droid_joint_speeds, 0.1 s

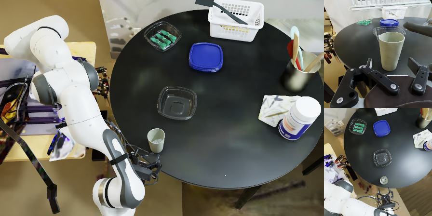R joints -56 67 -14 -64 57 65 36, 423 -401 87, 34 89 -30, 93 -37 -4, 88. Camera 464 -888 1241, 2 51 -86, 100 -4 -1

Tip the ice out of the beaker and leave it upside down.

[0.01, -0.03, -0.01, -0.05, 0.00, 0.04, -0.01, 0.00]
